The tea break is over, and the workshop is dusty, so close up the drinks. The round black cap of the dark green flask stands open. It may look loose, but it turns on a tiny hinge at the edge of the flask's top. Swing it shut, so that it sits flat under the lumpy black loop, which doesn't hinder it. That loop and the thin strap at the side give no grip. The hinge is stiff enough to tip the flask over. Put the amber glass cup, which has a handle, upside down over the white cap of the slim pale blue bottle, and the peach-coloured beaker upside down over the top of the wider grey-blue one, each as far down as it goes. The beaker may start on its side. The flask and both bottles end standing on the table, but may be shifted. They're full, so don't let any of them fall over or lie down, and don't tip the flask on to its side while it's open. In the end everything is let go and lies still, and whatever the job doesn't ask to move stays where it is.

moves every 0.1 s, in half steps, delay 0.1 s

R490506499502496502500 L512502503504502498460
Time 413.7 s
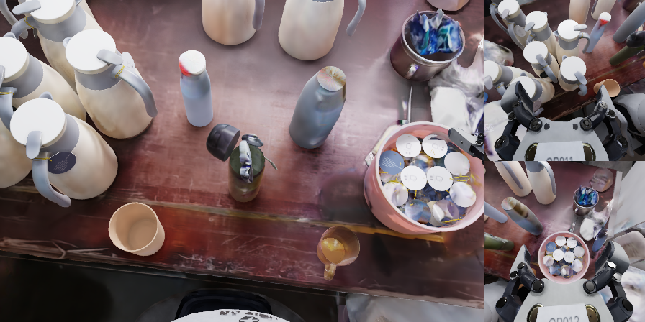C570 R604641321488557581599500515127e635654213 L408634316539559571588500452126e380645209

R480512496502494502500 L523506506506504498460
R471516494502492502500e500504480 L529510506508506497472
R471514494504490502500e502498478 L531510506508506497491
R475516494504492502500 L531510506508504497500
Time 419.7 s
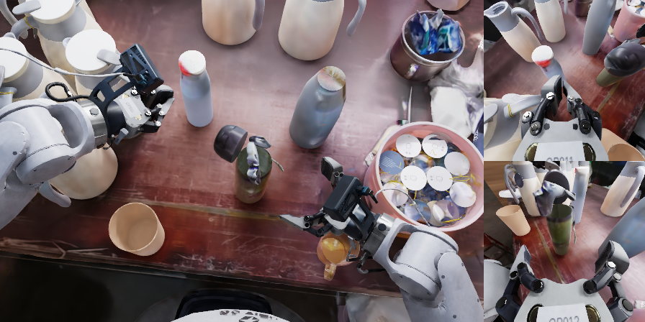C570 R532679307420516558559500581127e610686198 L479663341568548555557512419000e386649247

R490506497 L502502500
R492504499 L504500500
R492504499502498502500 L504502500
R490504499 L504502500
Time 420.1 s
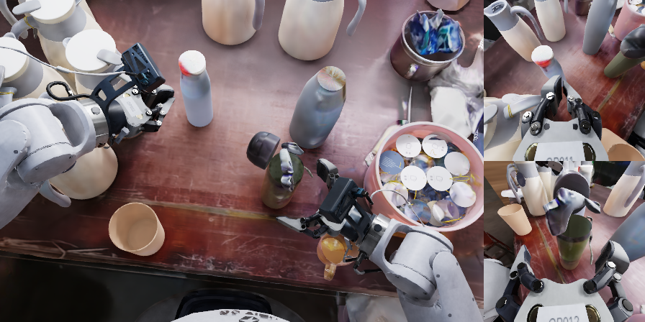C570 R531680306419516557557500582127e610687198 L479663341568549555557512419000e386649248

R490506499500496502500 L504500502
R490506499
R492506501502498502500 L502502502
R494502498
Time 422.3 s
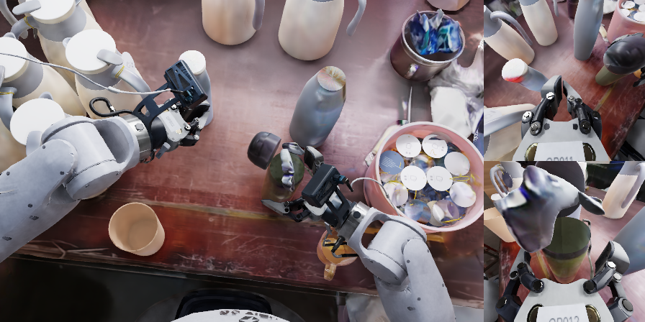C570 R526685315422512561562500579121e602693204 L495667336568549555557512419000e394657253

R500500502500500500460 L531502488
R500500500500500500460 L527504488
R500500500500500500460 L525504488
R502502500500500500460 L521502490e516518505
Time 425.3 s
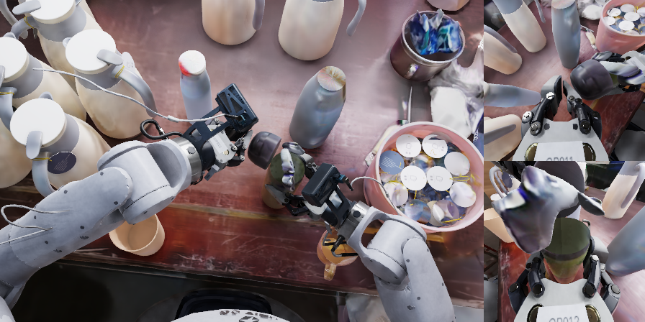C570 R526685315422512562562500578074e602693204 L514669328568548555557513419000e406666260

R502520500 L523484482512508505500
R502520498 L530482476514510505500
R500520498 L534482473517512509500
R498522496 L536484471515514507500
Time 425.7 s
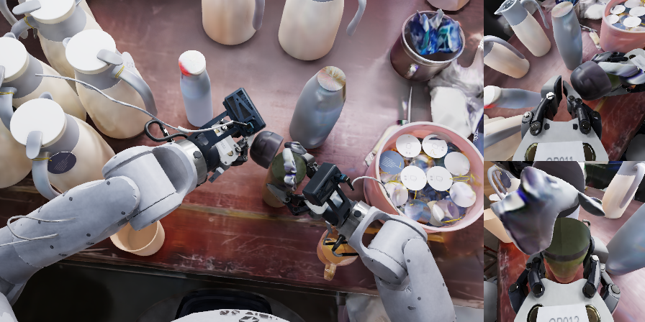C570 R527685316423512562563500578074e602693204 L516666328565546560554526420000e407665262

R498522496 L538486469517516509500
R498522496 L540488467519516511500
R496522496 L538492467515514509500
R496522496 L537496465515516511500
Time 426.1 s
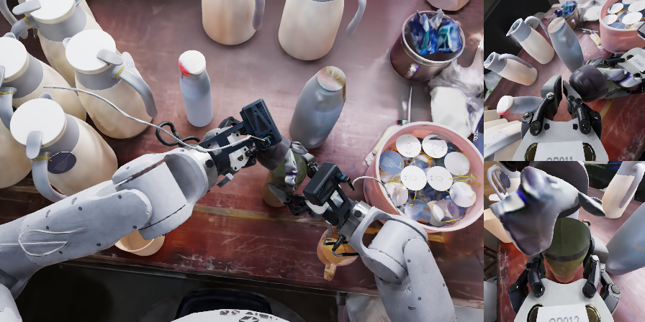C570 R527685316423512562563500578074e602693204 L520662327565542563548541422000e409663265

R496522496 L539498465517518515500
R496522496 L537502465515518513500
R496522496 L537506465513518513500
R496522496 L537510465513518513500
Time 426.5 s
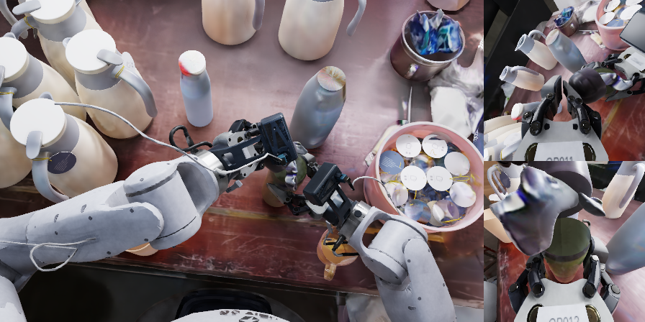C570 R527685316423512562563500578074e602693204 L524659325566540564540554426000e410662268

R496522496 L537512465513518513500e519506509
R496522496 L528516470505514510500
R496522496 L526520470503512508500
R496522496 L526520470507514511500
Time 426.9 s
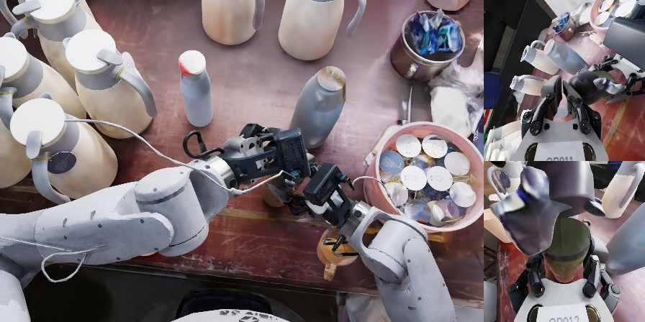C570 R527685316423512562563500578074e602693204 L528658323567538564531564429000e412662270

R496522496 L528522470507516513500
R496522496 L528524470505514512500
R498522496 L522524474501512508500
R496522496 L520526474501512510500
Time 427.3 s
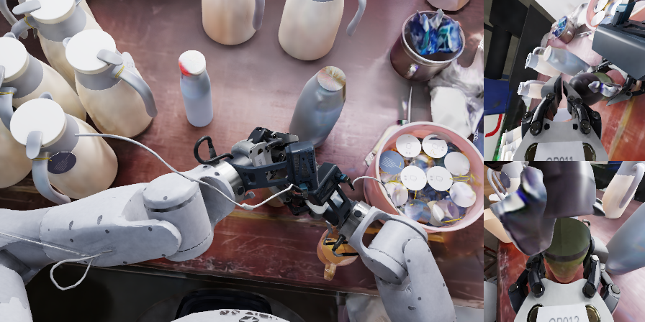C570 R527685316423512562563500578074e602693204 L531658321569536563524571433000e414661271

R496522496 L516528477503512512500
R498522496 L518530479503512512500
R498522496 L516530479501510510500
R498520496 L515532481501510510500
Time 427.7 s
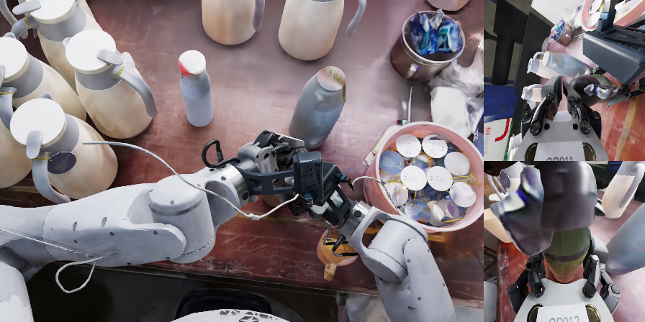C570 R527685316423512562563500578074e602693204 L533658319570536562517575436000e414660272

R498520496 L513532481503510512500
R498522496 L509532483501508510500
R498522496 L507532483495506508500
R498522496 L507534481492504507500
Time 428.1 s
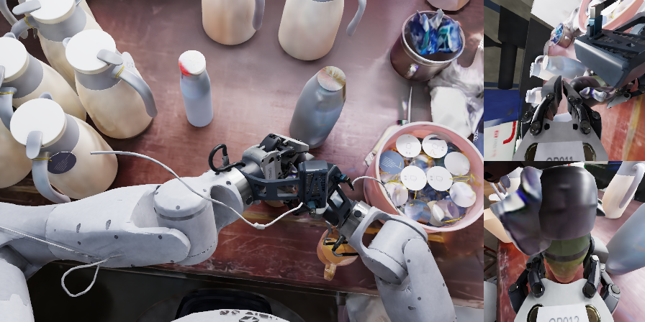C570 R526685316423512562563500578074e602693204 L535658318571536560512579439000e415660273

R498520496 L509536481492504507500
R498520496 L508538479492506507500
R498522496 L506538479492506507500
R498520496 L507538481490504507500
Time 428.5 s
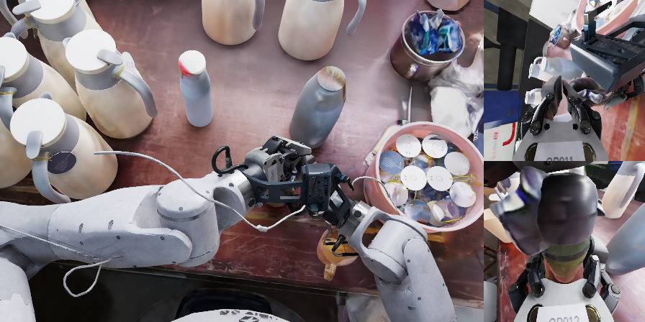C570 R526685316423512562563500578074e602693204 L536659317572536559511578439000e416660273

R498520496 L505536484492504507500
R498520496 L503536486492504507500
R498520496 L501534488492502507500
R498520498 L499532490492502507500
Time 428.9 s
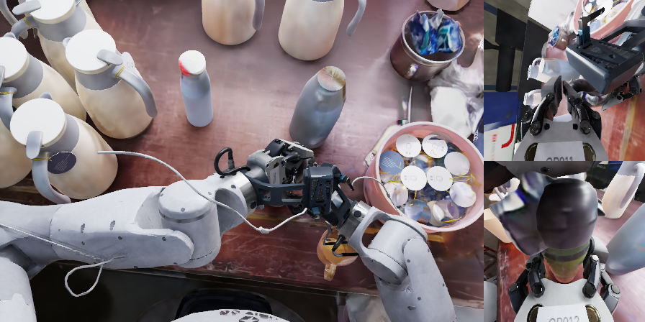C570 R526685316423512562563500578074e602693204 L537660316572537559510578438000e416660274

R498520498 L499532490494502506500
R498520496 L497532490494502506500
R498520496 L497532490494502506500
R498520496 L497532490494502506500
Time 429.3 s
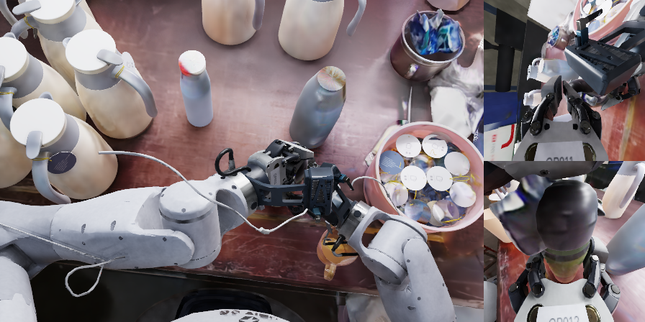C570 R526685316423512562563500578074e602693204 L537660316572537558510578438000e416660274

R498520496 L497532492494502506500
R500520496 L497534490492502507500
R500520496 L497538490492502507500
R498520498 L495542490493502509500
R498520498 L495546490491502509500
R500520496 L495546490491500509500
R500520496 L495544492493500509500
R500520498 L493544492493500509500
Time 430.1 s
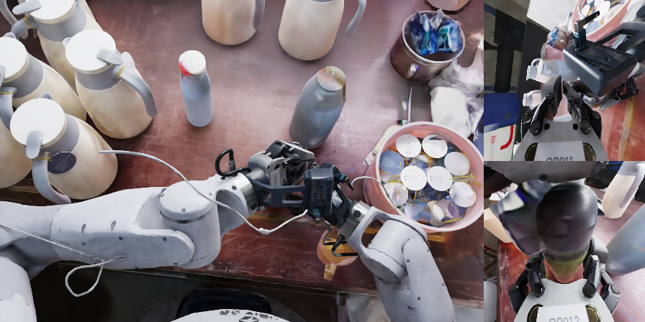C570 R526685316423513562562499578074e602693204 L537660315573538558510577437000e416660274

R500520498 L493544492493500509500
R500520498 L493542492493500509500
R500520498 L494542494493500509500
R500520498 L494542494493500509500
R500520498 L494542494493500509500
R500520498 L492542495491500509500
R500516498 L489530493493500509500
R500512498 L487518493495500508500
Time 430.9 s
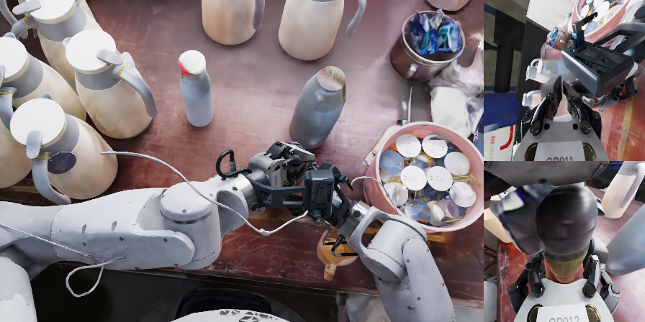C570 R526685316423513562562499578074e602693204 L537661315573538557509577437000e416660274

R500510500498500500490 L486506495496500506500
R500506500 L486494499
R502502500500500500490 L488482501500500500500
L494482500
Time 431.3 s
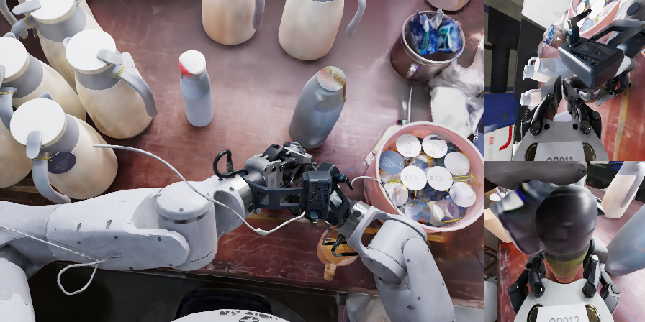C570 R526685316422513562562500578074e602693204 L535661313572541556507576435000e415659274

L494480498502500498514
L492476499502500496509
L490468501504502494506
L492468499502502494500
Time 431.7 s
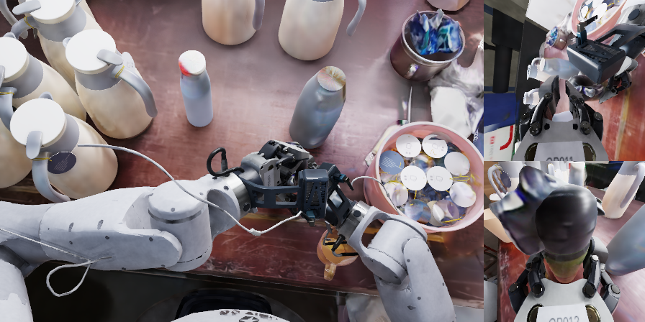C570 R526685316422513562562500578074e602693204 L534656313573539556509576436009e414658274

L490468499502502496500
L492470499502502496500
R500502500500500500540 L484484497501504488517e474506476
R500502500500500500540 L475496494499508482517e454512455
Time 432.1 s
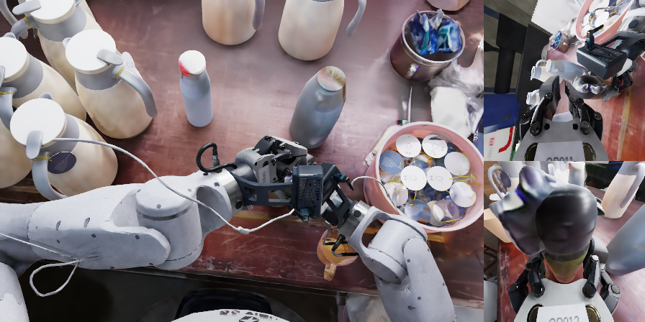C570 R526685316423513562562500578077e602693204 L533650312577533554511577437013e410657272

R500502500500500500540 L476508496495506488511
R508496493500500500528 L476510496495502490526
R517494485500500500514 L475510492497502490525
R523492480502500500506 L469514492497502490516
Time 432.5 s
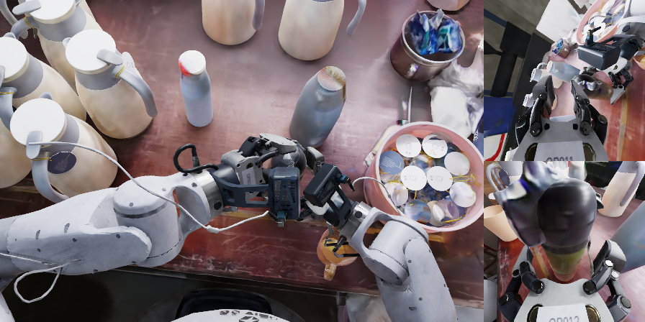C570 R528686315423514562563500578122e603692203 L529651311581528551515574434039e404658265

R523492480 L471514492497504490500
R523492480 L471514492495504490500
R521492480 L471514492495502490500
R521492480502506504500 L471514492497500490513
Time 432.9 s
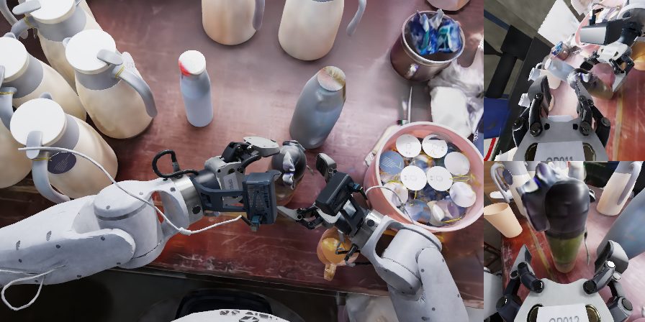C570 R532685311423514562563499578125e606690198 L523653309585523548519571432048e396656258

R521492480507514508500 L471516492497500492513
R520494478507518510500 L471516492495502492509
R520494476507518510500 L471514492495502492500
R513494485504510506500 L480512496
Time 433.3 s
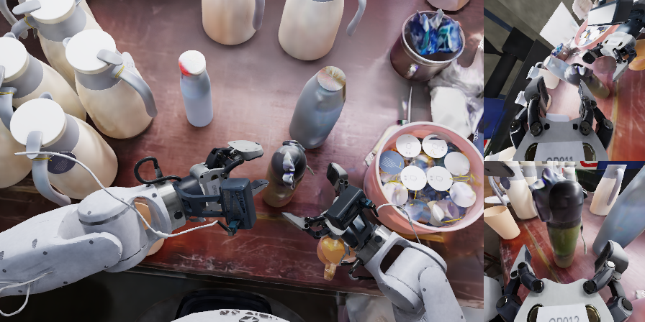C570 R537684308429508570570499572125e604688188 L518655307587518546523568431061e390653251

R511494485504514506500 L481512493498500496509
R515492481509520509500 L477510492498500494509
R514494473509522511500 L473514492498500494506
R516496475507522510500 L473514492496500494511
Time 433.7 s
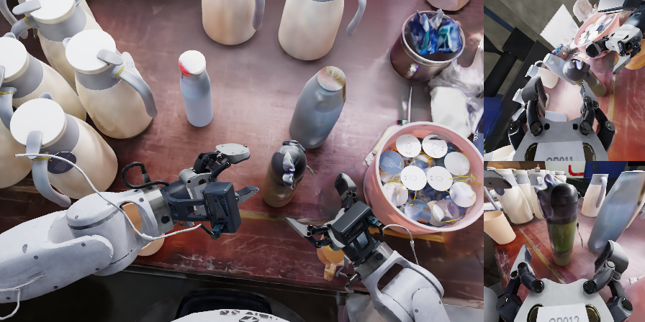C570 R540683304439500579579498561125e599686177 L514657305588514545525566429070e385649245

R514494475507522510500 L473516490496500494510
R514496473507522510500 L473516490497500492506
R508496479505516508500 L479514494
R508498479504514506500 L478516496496500498512
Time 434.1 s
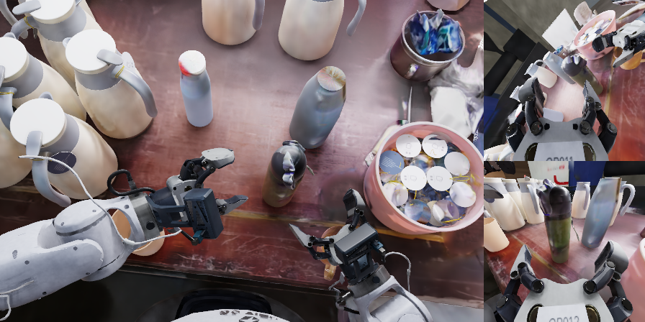C570 R543683299450494587587500550125e592683167 L509659303589511545528564428079e382644241

R512494477507518508500 L475512494496500496512
R512498473505520508500 L471516492496500494508e488480475
R510498475505518508500 L475516492498500494500e490484479
R510496475504518506500 L473516494498498494513
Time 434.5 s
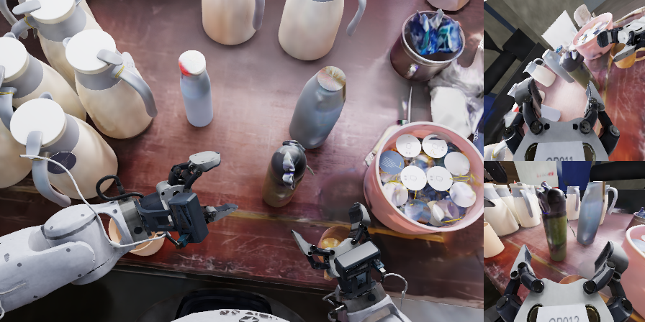C570 R546683295461490591592501539125e587679160 L505661302590508544530561427091e380640237

R512498473502518506500 L473516492496498496513
R512498471502518506500 L473520492494498496509
R512500473502518506500 L473518490496498494500
R508500479502514506500 L479516494
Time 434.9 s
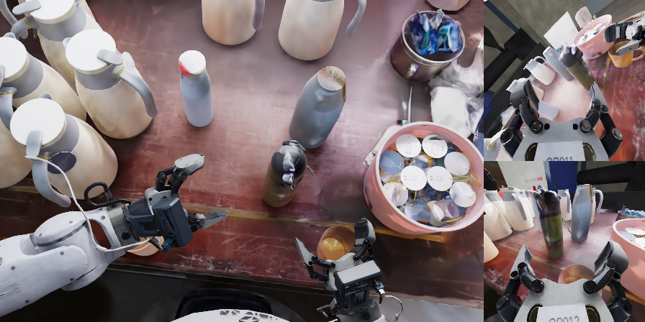C570 R549683290473487595596502528125e582674154 L500663300589505544533558426103e378635235

R508500479500512504500 L479516494496498498518
R512504477498514502500 L475514492496498496518
R512504473498514502500 L473518490494498496511
R512504473498514502500 L473520490494498496500
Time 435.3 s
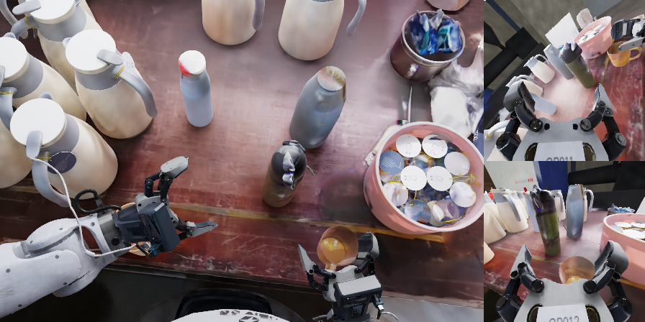C570 R551684285483487598598504517125e577668149 L495665298589503545536555425121e377630233

R512504473498516502500 L473518490496498494500
R508502479498512502500 L477516492496498496500
R506504479496510500500 L477516492494496498505
R508506479494510498500 L475514490496496496505
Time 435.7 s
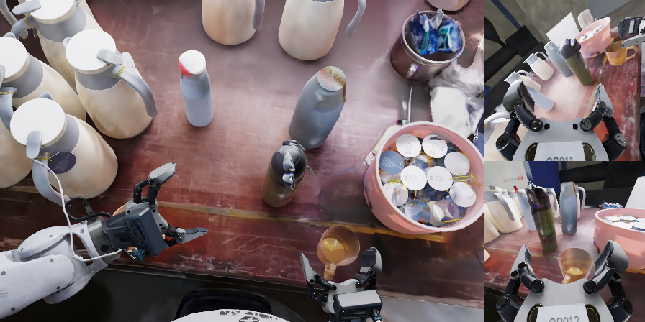C570 R553685281491489599599504510125e575664145 L491667297588501547539552424122e376626232

R508508479494510500500 L477516488496496496500
R509508481494508500500e505478490 L477516492494496496500
R507506481494508498500e511480493 L479514492496498496500
R503504484496506498500 L481512493496498498500
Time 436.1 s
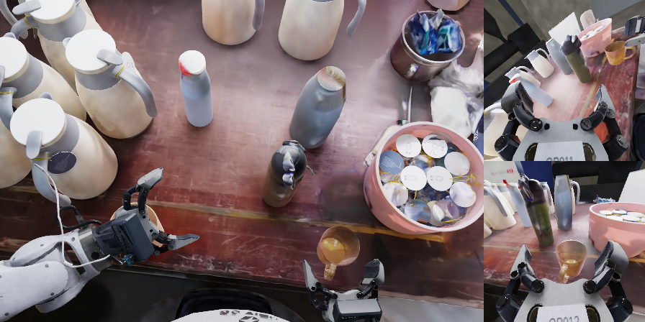C570 R555688277497494600600504503125e574659143 L487669295587499549543549424126e376623232

R503504486496506500500 L483512493
R505504488496506500500 L485510493498498498500
R505502490 L488510495498496498500
R503500492498504498500e516494499 L488510497496496498500
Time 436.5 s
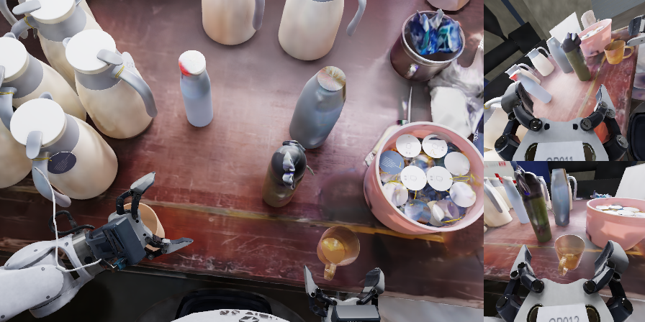C570 R556690274501497600600503499125e575655142 L484670294586499550545547424126e376621232

R503502492e520496500 L490506495
R499502492498502500500 L490506495498498498500
R503502492498504500500 L490508495
R503504492 L490508495496498500500
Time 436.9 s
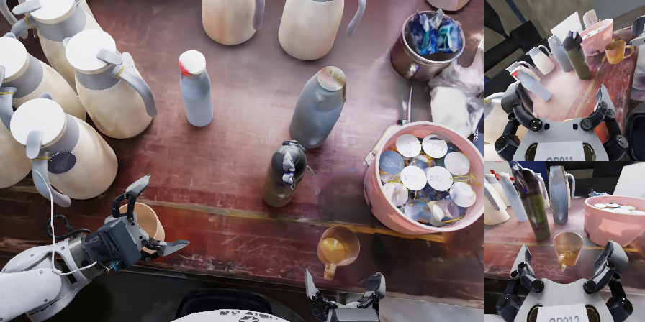C570 R556691272503500600600502497125e577654141 L482671293586498551547545424126e376619232

R504502494498504500500e518498503 L490508497496496500500
R504504494496504498500e522500504 L492506495
R497502492498502500500 L492506495498498498500
R499502492498504500500 L492506495496498498500
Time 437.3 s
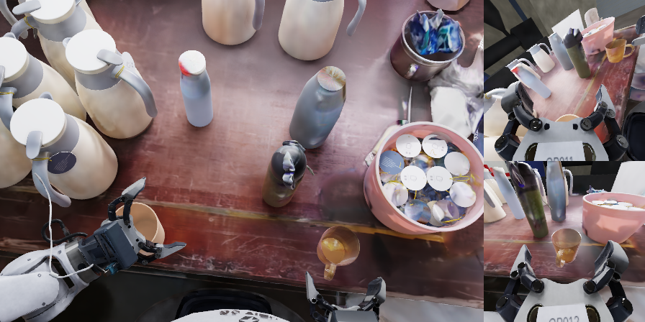C570 R557692271505502600600501495125e579653142 L481672293585498553548544424126e376618232

R501504492 L490506497
R503506492498504500500e522500504 L490506495498498498500
R504504494498504498500e531502508 L492506495
L494506496
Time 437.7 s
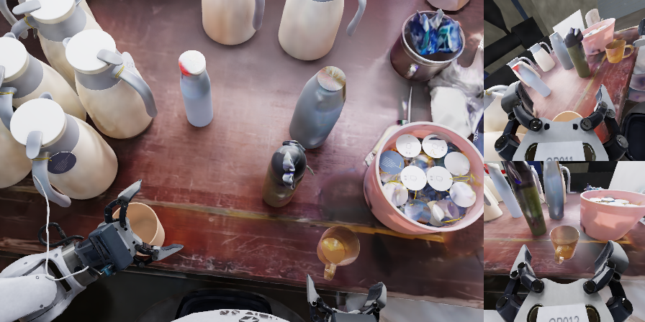C570 R558693269508503600600500492125e580653141 L479672292584498554550542424126e376617232

L496504500
hold
hold
hold
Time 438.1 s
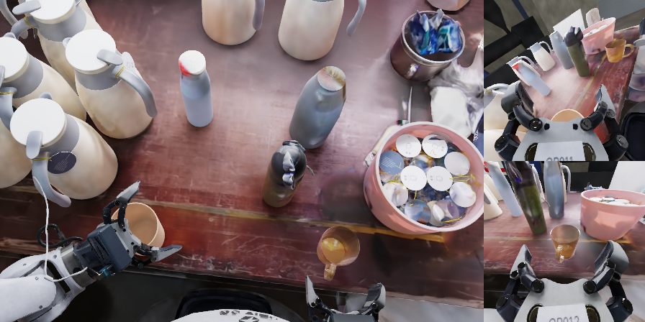C570 R557693269508504600600500492125e582653142 L479673292584498554550542424126e376617232

hold
R503504508 L490506495496494496500
R503512514500502500500 L479510490492490495500
R501522518 L477514486490490495500
R502522520e509536517 L477512486492490497500
R501520518500502502500e514534519 L477512486492490497500
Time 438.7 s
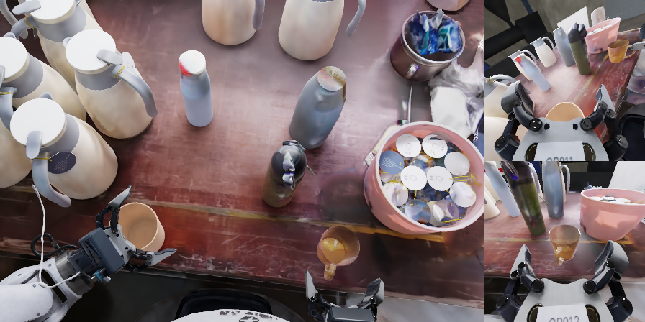C570 R558696272509504600600500491125e582658144 L474675290580498561557536426126e376616232

R499520518 L477512486490488495500
R500522520500502500500 L477512486490486495500
R502524522 L477512484489486493500
R501520518500502500500 L479510486490488495500
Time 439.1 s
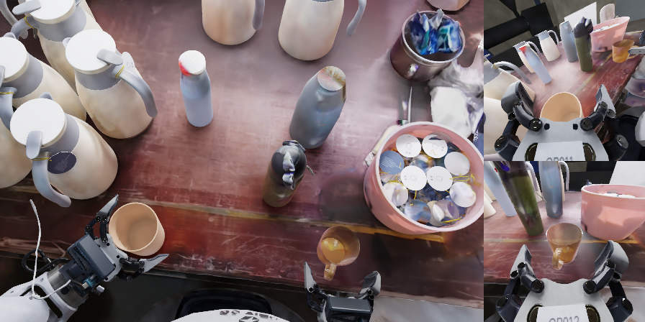C570 R558699276510503599600500490125e582663147 L470677288574499567564529429126e376614232

R503520516 L479512486490486495500
R501518516498502500500 L479510486489486493500
R501518516 L481512483489486491500
R501514512500502500500 L483510487491488493500
